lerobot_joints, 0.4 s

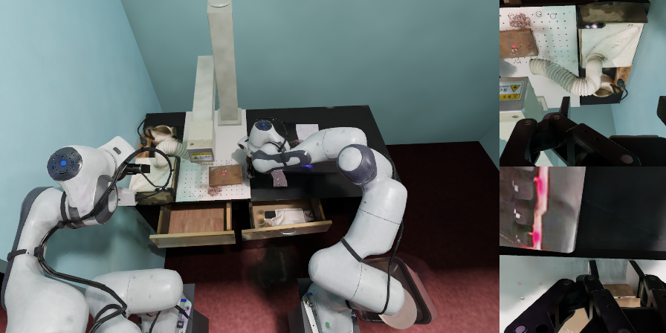R joints -27 56 53 -106 -48 136 -45, 578 -33 25, -3 18 -98, -100 -5 2, 35. L joints 1 -64 7 -159 6 127 4, 354 360 425, 52 3 -85, 1 100 4, 88. Camera -139 -8 1150, 56 -2 -83, -4 -100 0
{"right_j1.pos": -26.8, "right_j2.pos": 55.8, "right_j3.pos": 52.9, "right_j4.pos": -105.7, "right_j5.pos": -47.8, "right_j6.pos": 136.1, "right_j7.pos": -45.2, "right_grip.pos": 40, "left_j1.pos": 1.1, "left_j2.pos": -64.0, "left_j3.pos": 7.2, "left_j4.pos": -159.4, "left_j5.pos": 6.1, "left_j6.pos": 127.2, "left_j7.pos": 4.4, "left_grip.pos": 100}

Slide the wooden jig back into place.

{"right_j1.pos": -26.1, "right_j2.pos": 58.9, "right_j3.pos": 52.6, "right_j4.pos": -102.5, "right_j5.pos": -46.8, "right_j6.pos": 138.4, "right_j7.pos": -47.8, "right_grip.pos": 39, "left_j1.pos": 1.1, "left_j2.pos": -64.0, "left_j3.pos": 7.2, "left_j4.pos": -159.4, "left_j5.pos": 6.1, "left_j6.pos": 127.2, "left_j7.pos": 4.4, "left_grip.pos": 100}
